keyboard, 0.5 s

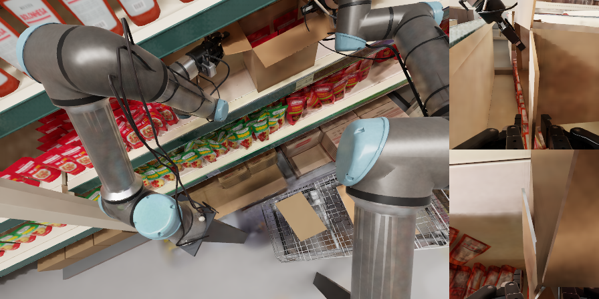R 195 550 790, -21 65 73, -95 4 -30, 39. L -117 525 687, 67 15 73, -11 99 -10, 27. Camera 771, -21 89 41, 97 23 0

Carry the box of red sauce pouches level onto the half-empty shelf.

R> d6 r16 s18 L> a13 r4 s26
